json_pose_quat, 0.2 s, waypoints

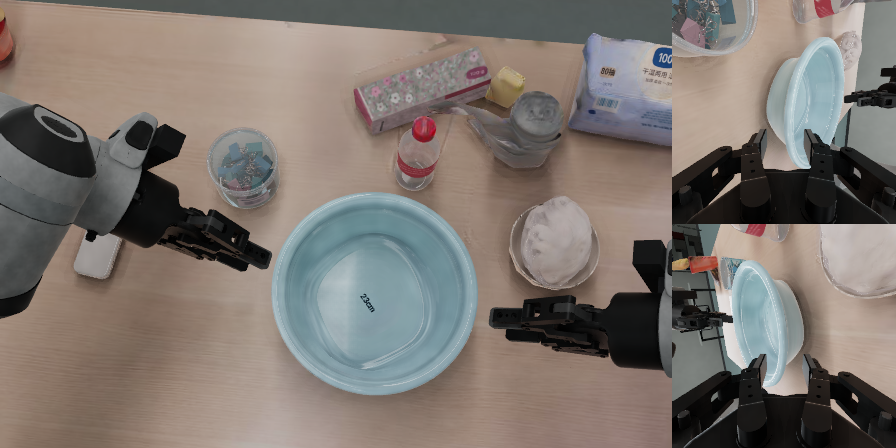R 293 -203 103, 9 82 -57, -13 -56 -82, 40. L 354 99 97, -19 -77 -61, -12 -60 79, 40. Camera 142 -16 883, 31 2 -95, 6 -100 0
{"right": {"position": [0.293, -0.203, 0.103], "rotation": [0.463, -0.883, 0.080, -0.011], "gripper": 0.040}, "left": {"position": [0.354, 0.099, 0.097], "rotation": [0.439, 0.892, -0.095, -0.060], "gripper": 0.040}}

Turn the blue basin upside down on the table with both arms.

{"left": {"position": [0.356, 0.096, 0.102], "rotation": [0.457, 0.882, -0.100, -0.051]}}
